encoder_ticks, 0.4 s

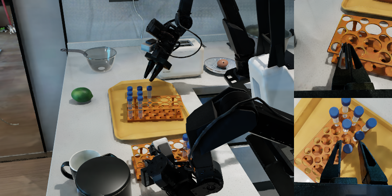R joints 3 102 -38 -28 22 -28, 385 -252 153, 53 40 -75, 61 -79 0, 25. L joints -9 140 -52 -69 -52 34, 430 120 67, 38 -88 -30, -92 -39 -4, 0. Camera 491 745 658, -8 -85 -51, -100 10 0
2079,3208,1613,1732,2301,1730,25,1948,3638,1452,1259,1460,2435,0

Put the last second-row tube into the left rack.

2077,3237,1629,1688,2302,1728,25,1950,3648,1458,1278,1468,2434,0
